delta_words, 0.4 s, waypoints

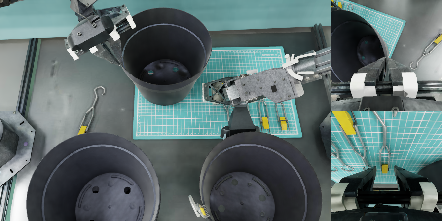R 151 725 418, -2 89 45, -100 0 -4, 38. L -123 577 425, 36 90 -24, -89 25 -39, 1. Camera 767, -2 89 45, 100 2 0

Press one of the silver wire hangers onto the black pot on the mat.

R right 2 up 1 away 1 tipaway 0 open 1 L left 3 down 7 near 1 tipaway 0 close 1
